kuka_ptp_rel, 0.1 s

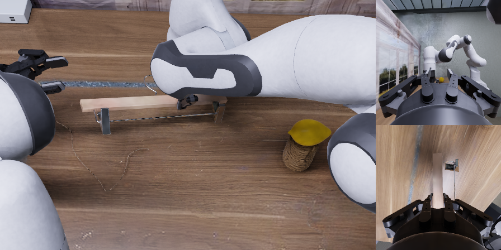R joints 11 29 21 -106 -4 133 60, 547 89 134, -6 11 -99, -95 -30 3, 26. L joints 12 38 30 -106 -78 43 102, 490 321 313, 0 -97 24, -100 0 0, 47. Camera -11 77 1036, 47 -1 -88, -1 -100 0

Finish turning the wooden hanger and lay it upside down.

R: PTP_REL {A1 -3.01, A2 -2.23, A3 2.13, A4 -2.52, A5 5.96, A6 0.72, A7 -3.43}
R: GRIP(0.3)
L: GRIP(46.6)
